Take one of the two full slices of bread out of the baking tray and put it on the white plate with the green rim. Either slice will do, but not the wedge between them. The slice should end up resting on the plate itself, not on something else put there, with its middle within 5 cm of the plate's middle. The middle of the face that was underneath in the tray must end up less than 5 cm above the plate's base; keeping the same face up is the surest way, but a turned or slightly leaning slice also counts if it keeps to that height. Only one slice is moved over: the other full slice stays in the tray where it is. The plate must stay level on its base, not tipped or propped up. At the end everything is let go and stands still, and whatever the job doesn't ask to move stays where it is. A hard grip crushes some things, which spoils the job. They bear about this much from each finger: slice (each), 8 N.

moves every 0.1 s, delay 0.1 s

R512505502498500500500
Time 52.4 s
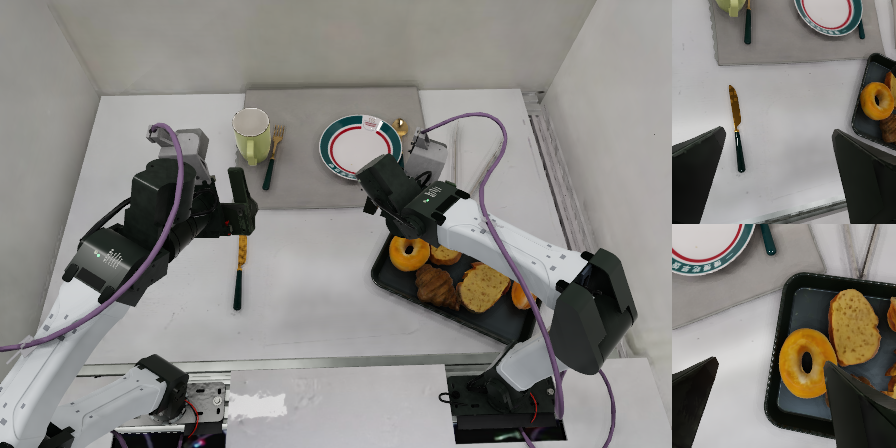C560 R533701378520563575594508468087 L457669359524551582596476487086

R524509504495500500500
R534515506493500500500
R541512509493500500500
R536509509495498501500
R532511509495497502500
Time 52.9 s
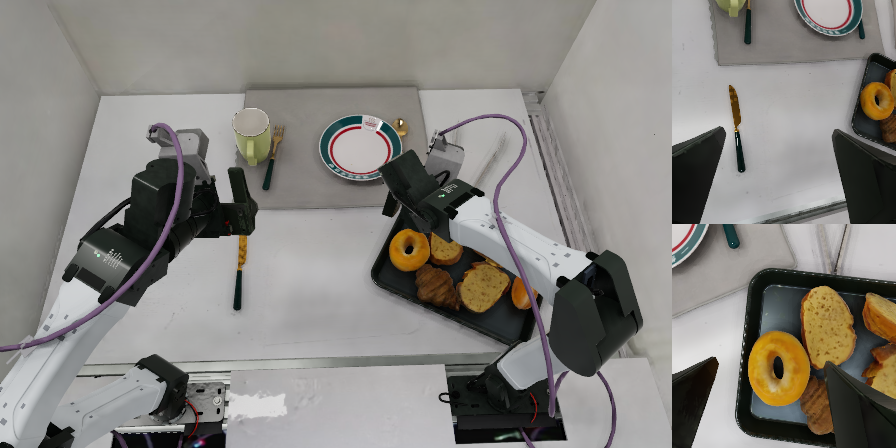C560 R547708380525571566593502463087 L457669359524551582596476487086

R529515509495496502500
R527515509495496502500
R517509509498496501500
R509509508499496501500
R504511508499496501500
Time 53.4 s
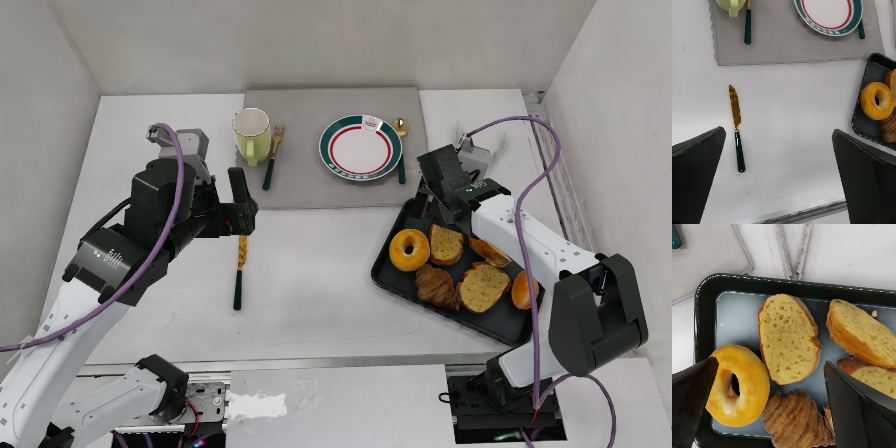C560 R558715381524576560593500462087 L457669359524551582596476487086

R505514507499497501500
R507515507498498500500
R505513507
R503509507
R503508507500498501500
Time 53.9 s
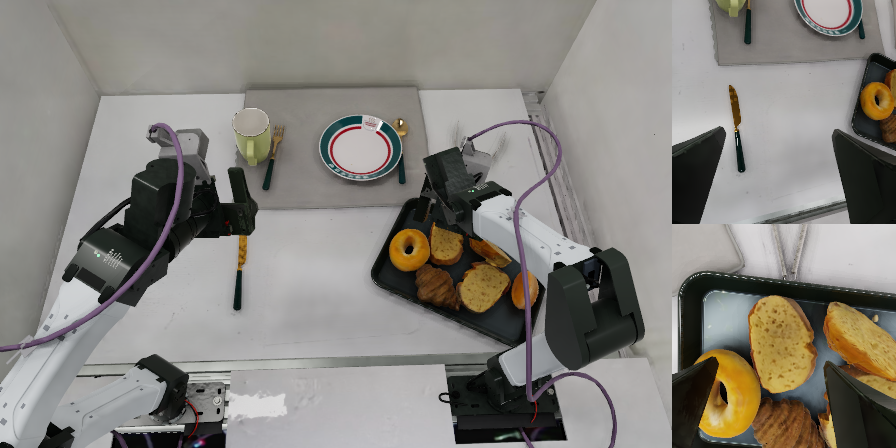C560 R560720381524578557593499464087 L457669359524551582596476487086

R504507506
R504508507500499500500
R503507506
R502505506
R501502505
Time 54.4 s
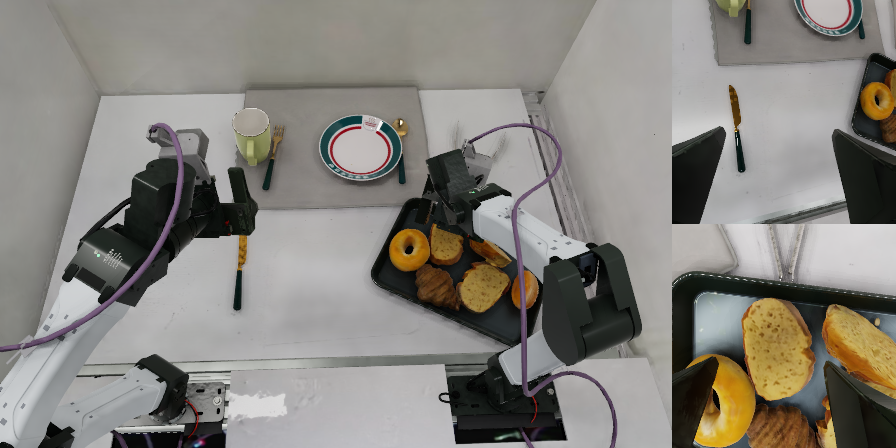C560 R561723382523579556593498464087 L457669359524551582596476487086

R501500505
R501500505
R501500505
R501500504
R500500503
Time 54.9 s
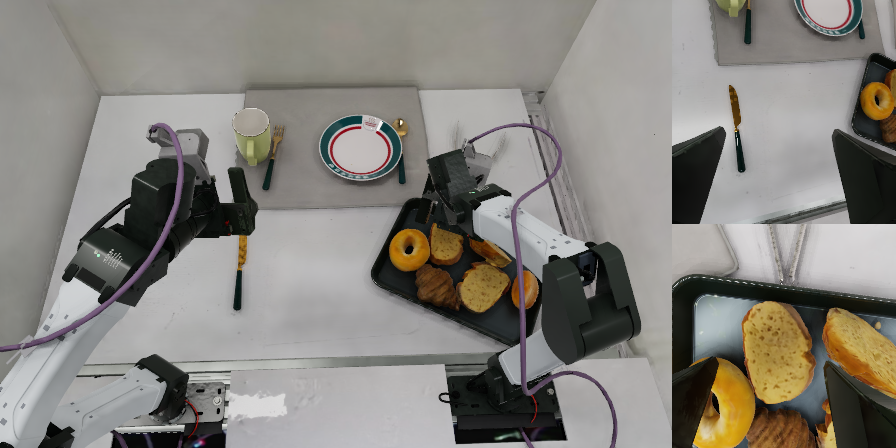C560 R561723383523579557593499464087 L457669359524551582596476487086

R500501501
hold
hold
hold
hold
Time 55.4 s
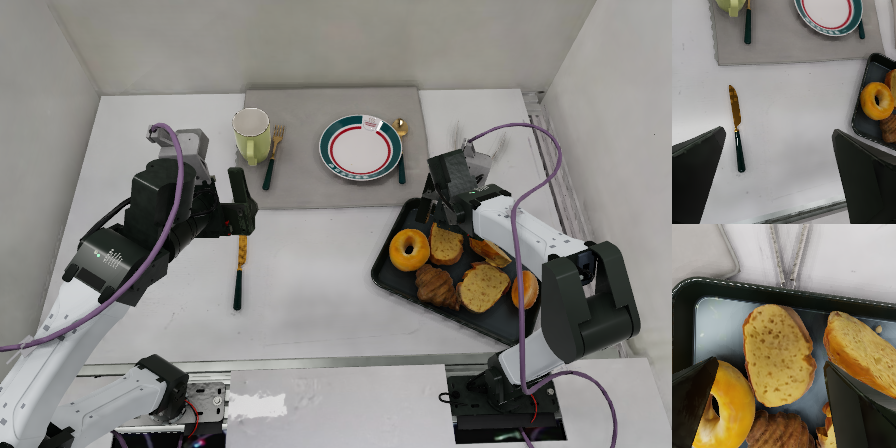C560 R561723383523579558594499465087 L457669359524551582596476487086

R502514501499500500494
R503529502499500500494
R503530502499500500495
R501530502
R498523506503500501500
R497517508504500502500
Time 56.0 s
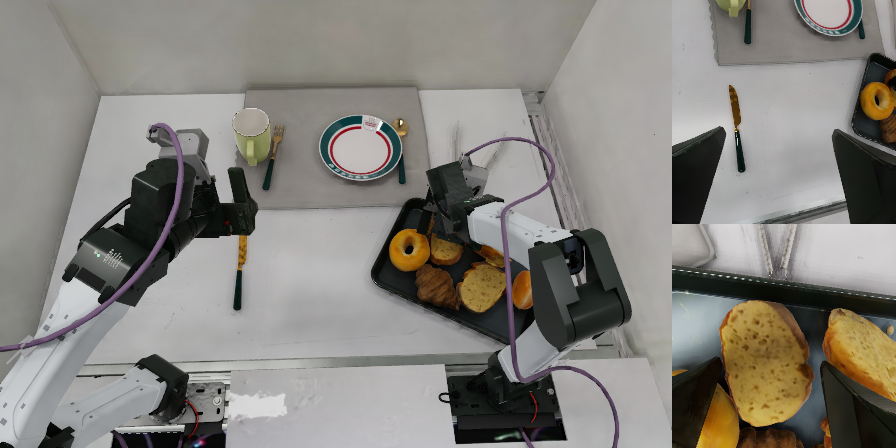C560 R563736382524580555593497465081 L457669359524551582596476487086

R497514507503500501500
R497505507503500501500
R497500505503500501500
R498499502
hold
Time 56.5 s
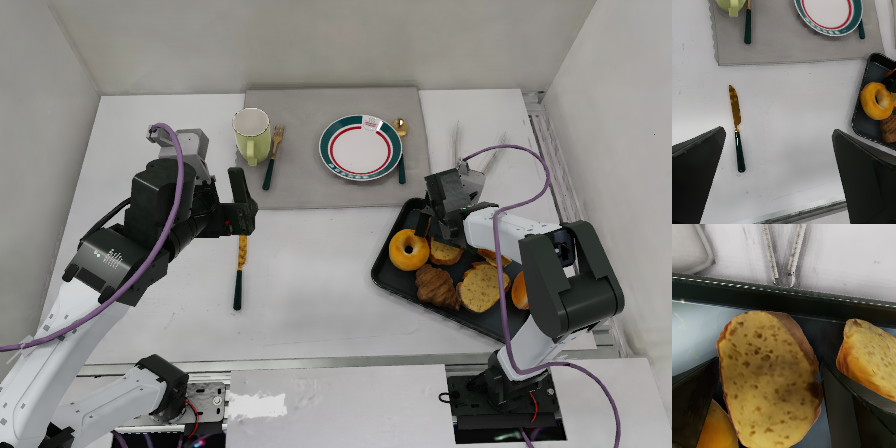C560 R562739383523579556593498464081 L457669359524551582596476487086

R499499501
R499498501
R499497501
R499497500
R499496501
R499496501
R499496501500500500484
R499496500500500500484
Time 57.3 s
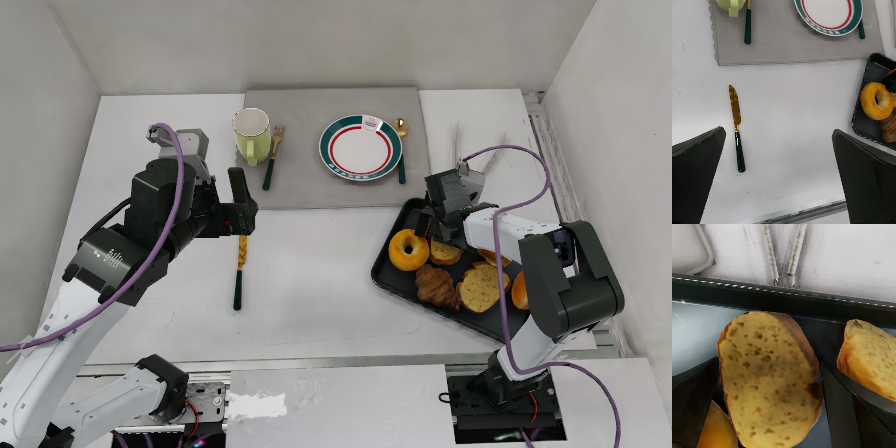C560 R562739383523579556593498464076 L457669359524551582596476487086

R499496501500500500489
R499496501
R499496501
R499496501
R500490500
R500484499
R500471500
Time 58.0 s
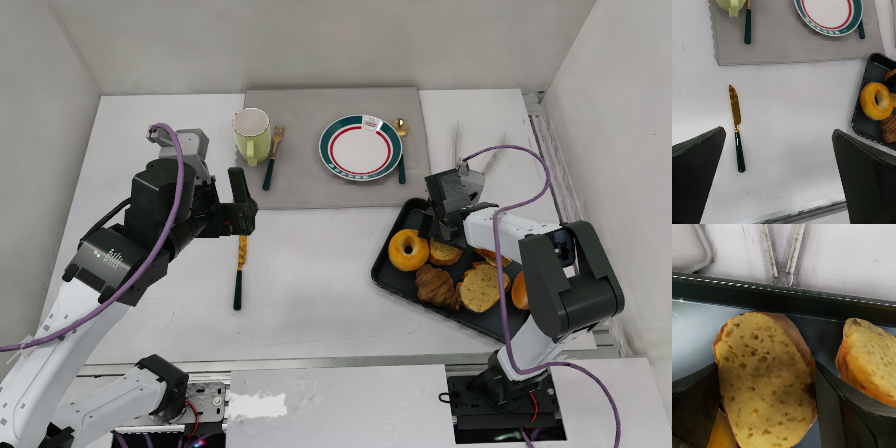C560 R563738382523580555593497465068 L457669359524551582596476487086

R499458503
R498447506504500501500
R498443505503500501500
R500461501
R501479498
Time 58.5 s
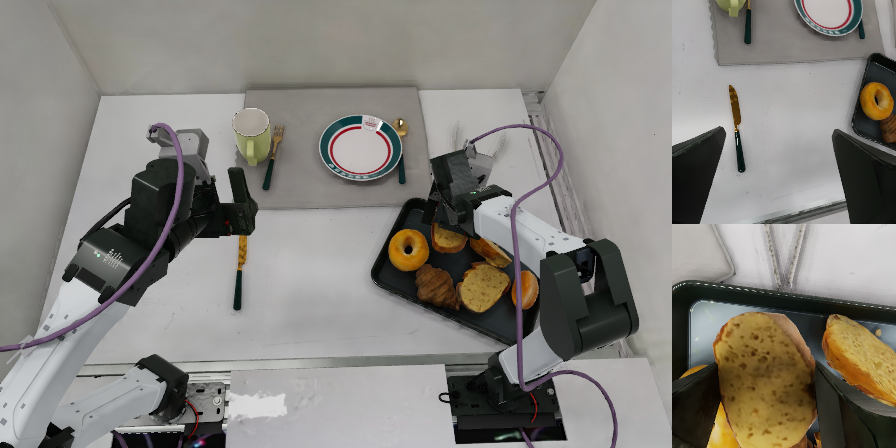C560 R562721384522578558593500464068 L457669359524551582596476487086

R502495496
R501500497
R500497501
R499497503
R499496504
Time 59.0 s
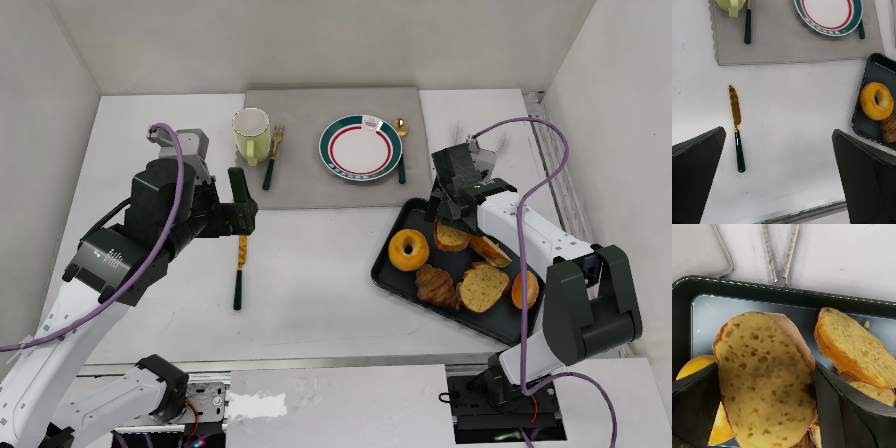C560 R563721382523580555593497464068 L457669359524551582596476487086

R499496504
R498496504
R498496504
R498497504
R499498503
R500499502
R500499502
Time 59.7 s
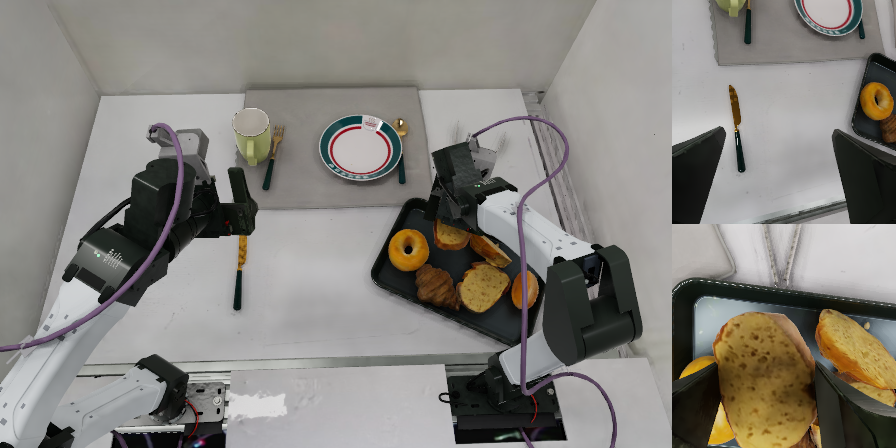C560 R562720383523580556593498464068 L457669359524551582596476487086

hold
hold
hold
hold
hold
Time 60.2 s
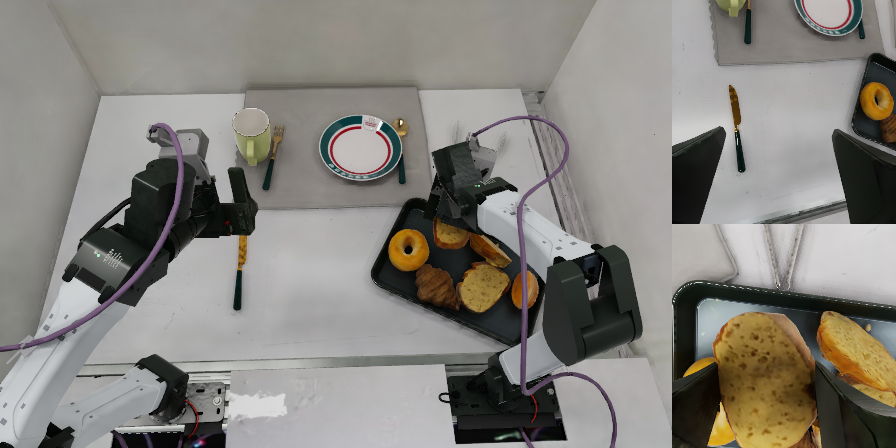C560 R562720383523579557594498465068 L457669359524551582596476487086

hold
R492498509501496500500
R484496519502493500500
R475494531503489500500
R469498537502486500500
R468503535501485499500
R469506534500484499500
R469505534501484499500
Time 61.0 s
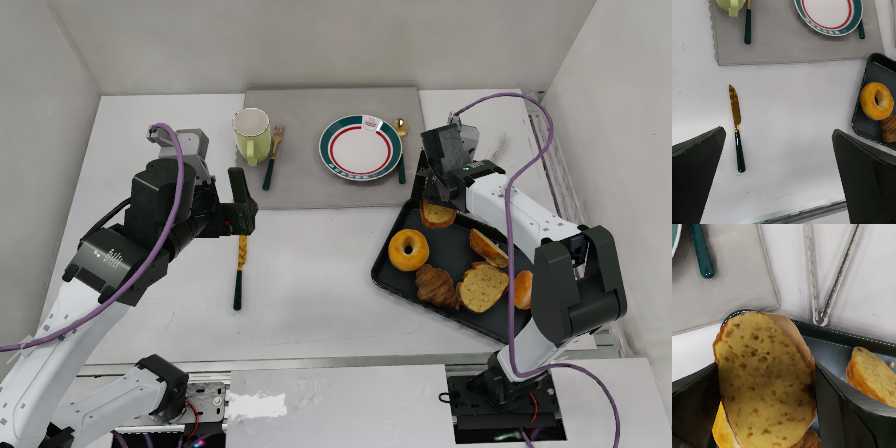C560 R553716396514576563597501477067 L457669359524551582596476487086

R469504535501484499500
R467505535501484499500
R466506535501483499500
R467507534501483500500
R467509534502483500500
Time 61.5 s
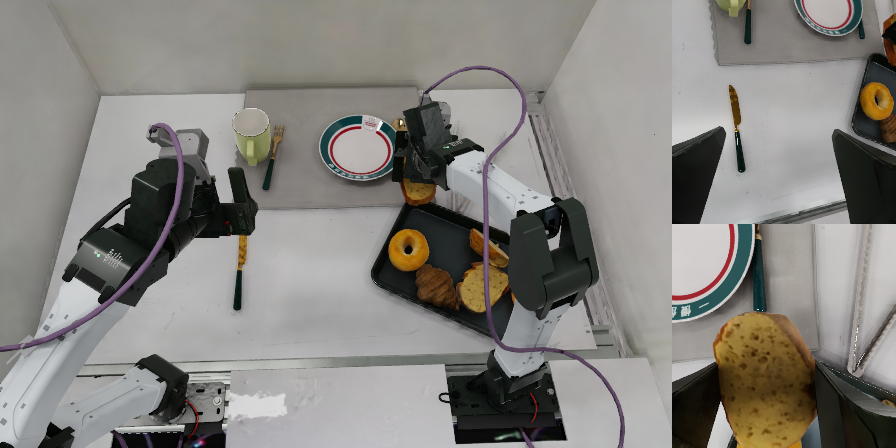C560 R542715410503574568600501495067 L457669359524551582596476487086

R466509535502483500500
R466509534502483499500
R465510535502483499500
R465511534502483499500
R466512533501483500500
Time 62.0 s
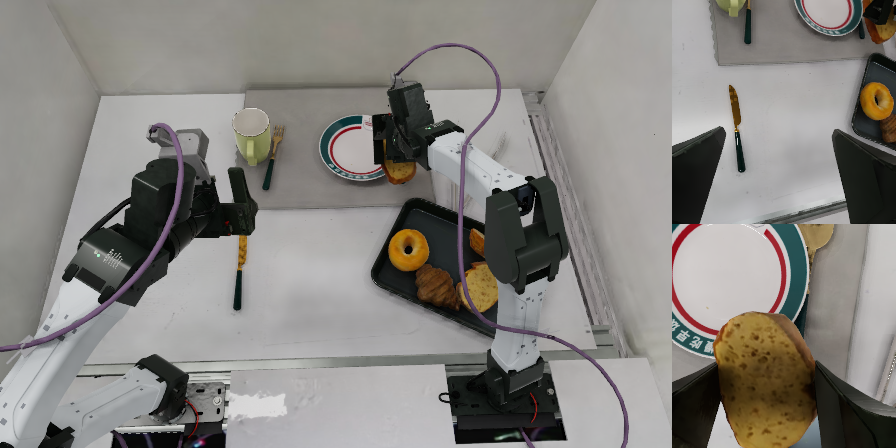C560 R530715426489570570599501514067 L457669359524551582596476487086

R466515533501483500500
R465517532501483499500
R467519529500483499500
R467526527499484498500
R469533524498484498500
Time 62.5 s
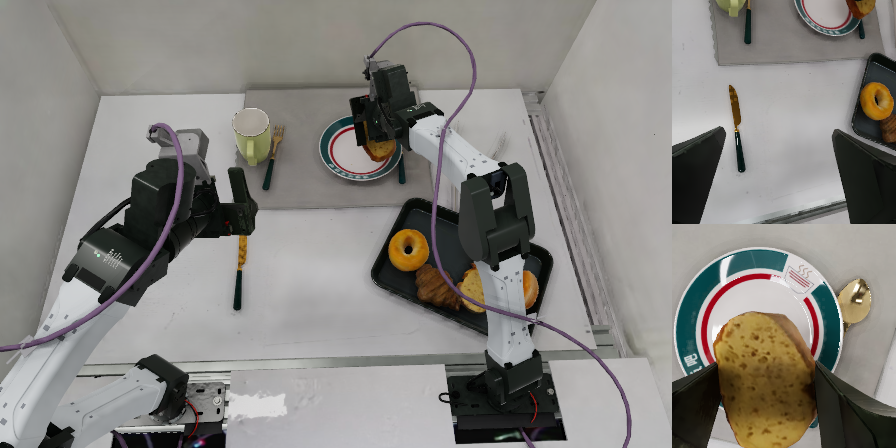C560 R520716440478566572596500529067 L457669359524551582596476487086

R476532516497487498500
R482541506496491498500
R488546500496494498500
R491544498497496499500
R492545498498497500500
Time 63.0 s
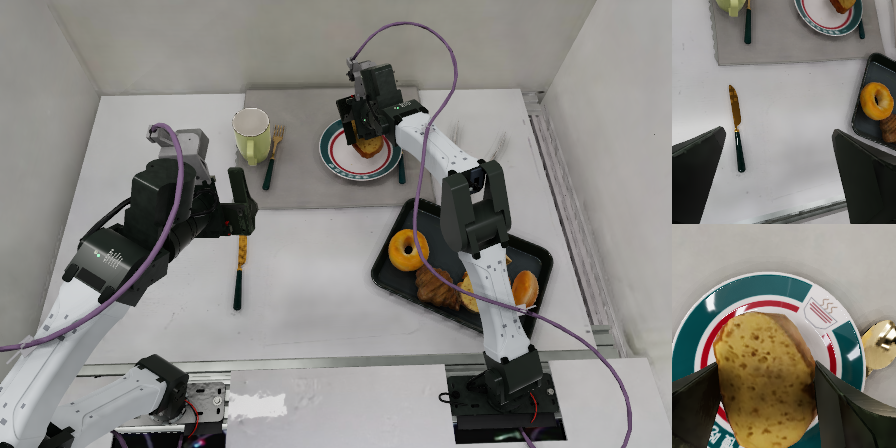C560 R515724446473566570593499537067 L457669359524551582596476487086

R494544496497497500500
R495543495496497499500
R495537495496497499500
R496532494496498499500
R497528493496498499500
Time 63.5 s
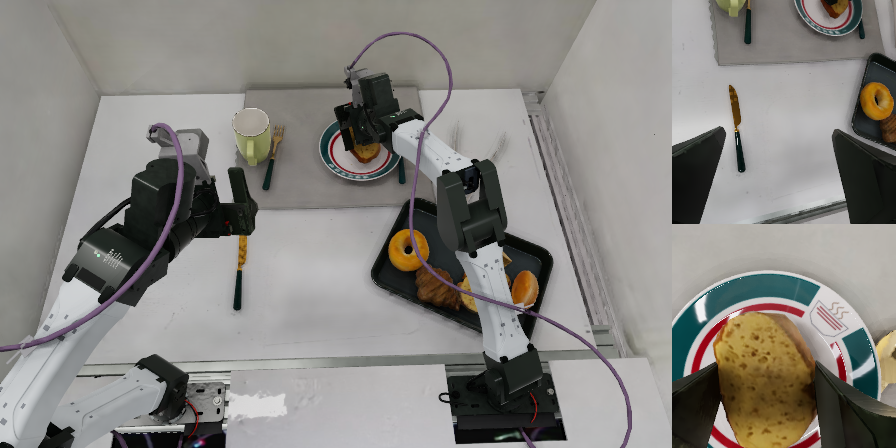C560 R514730447472565570593499538067 L457669359524551582596476487086

R497526493496498499500
R497526492496498499519
R497527492496498499519
R498525492496498499514
R498520494496498499500
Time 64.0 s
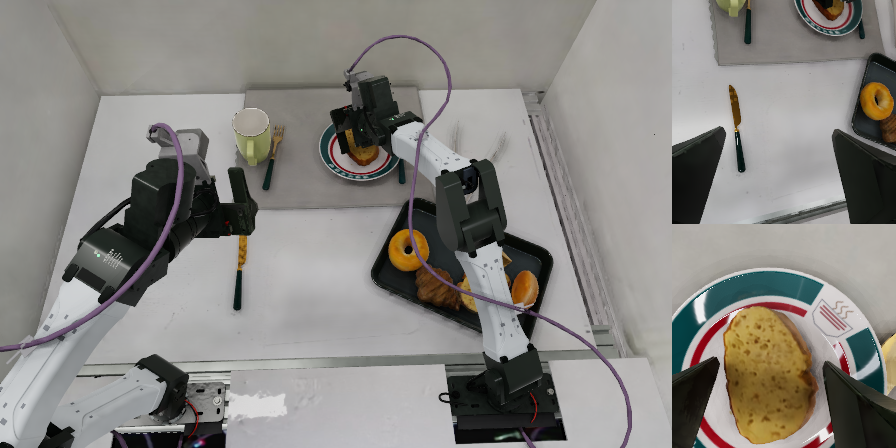C560 R513733446472566569592499538086 L457669359524551582596476487086

R499511496
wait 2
R500493499
R500486499
R501469498
R502452496
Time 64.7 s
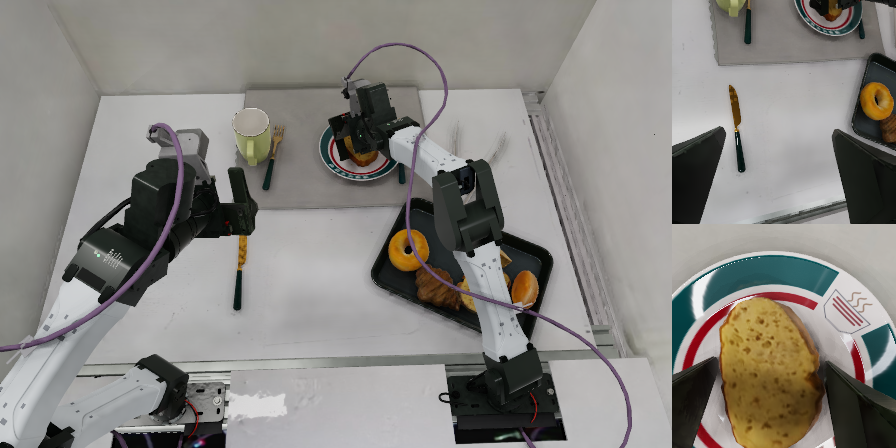C560 R513736445471568567592499540086 L457669359524551582596476487086

R505433490
R508417485
R507424486504501502500
R504431493506501502500
R502447499506501503500
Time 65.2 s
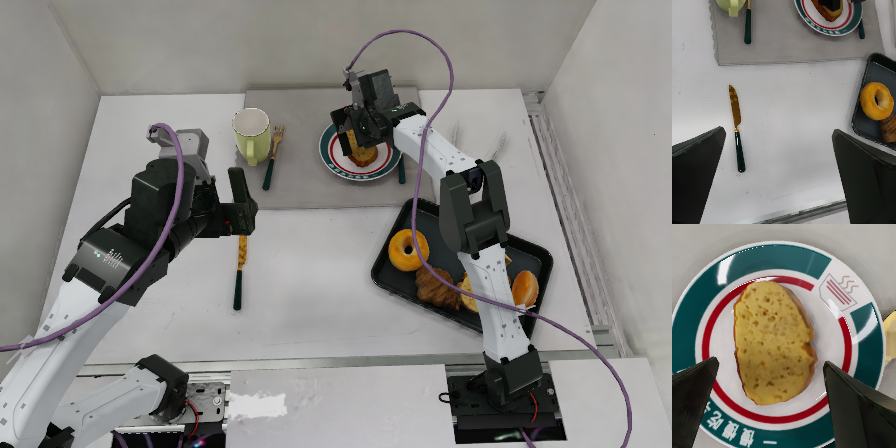C560 R515722441472570565592500540086 L457669359524551582596476487086

R502467499503501501500
R502474499
R501472501504501501500
R500472503505501502500
R500475502504501502500
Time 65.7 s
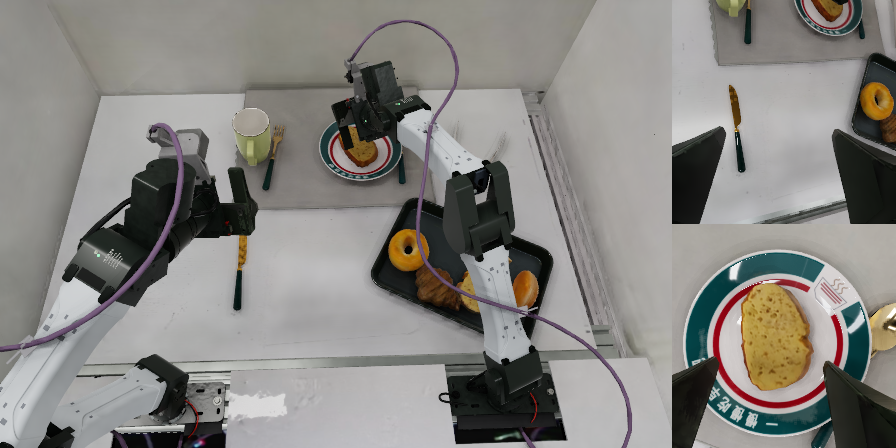C560 R515720440472571565592500540086 L457669359524551582596476487086

R500477502504501502500
R500483502503501502500
R500492501
hold
R500507501
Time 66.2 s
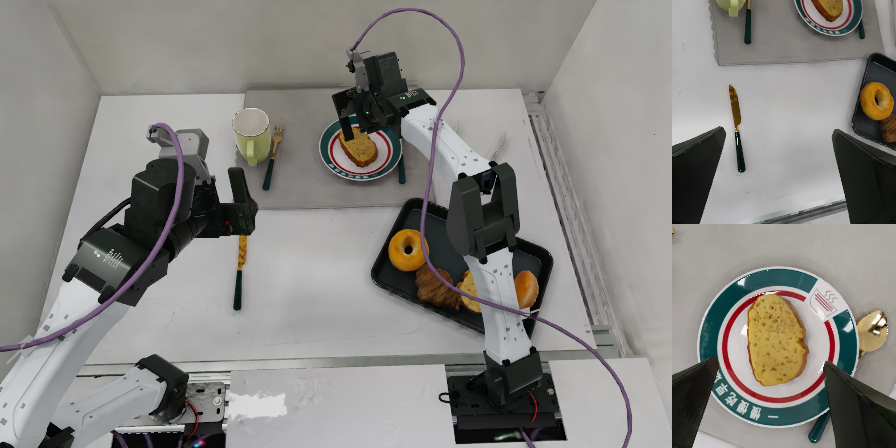C560 R515712440470567568592500540086 L457669359524551582596476487086

R500507501
R500507501
R500507501
R500507501
R500507501
R501507501
R500506501
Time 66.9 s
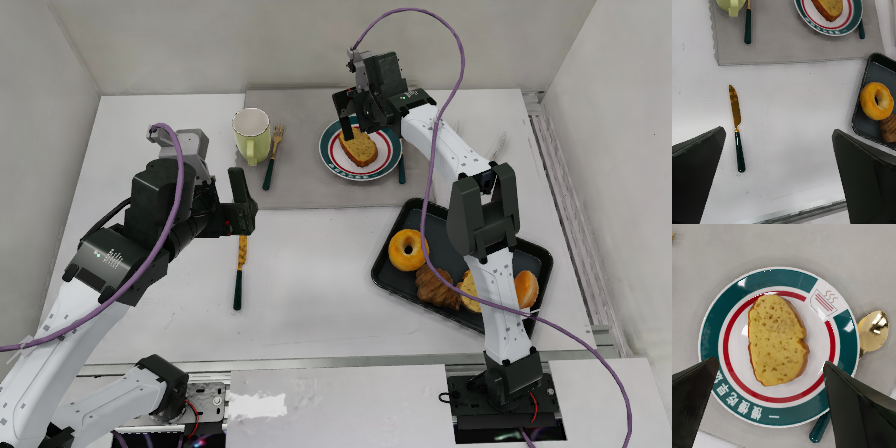C560 R515712440470567568592500540086 L457669359524551582596476487086

R500506501
R500506501
R500506501
R500506500
R500504500
R501502500
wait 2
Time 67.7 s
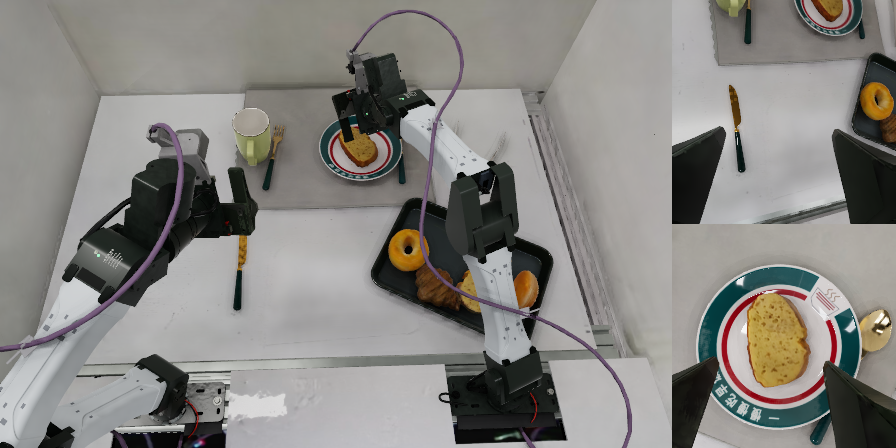C560 R515714440471568567592500540086 L457669359524551582596476487086

hold
hold
hold
hold
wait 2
R501502499
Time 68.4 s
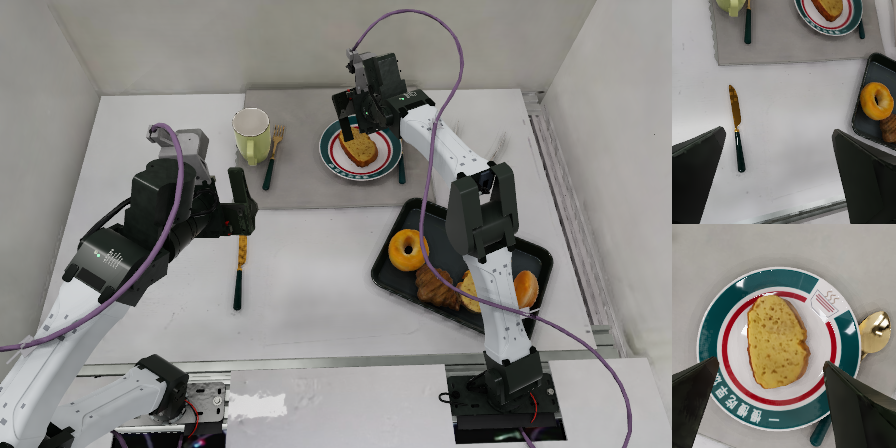C560 R515714441471567568592500540086 L457669359524551582596476487086

R501502499
hold
R501502499
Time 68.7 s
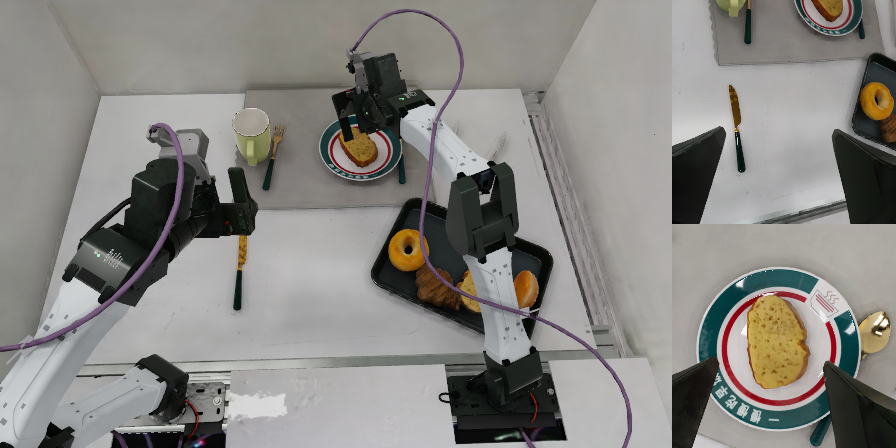C560 R515714441471567568592500540086 L457669359524551582596476487086

done
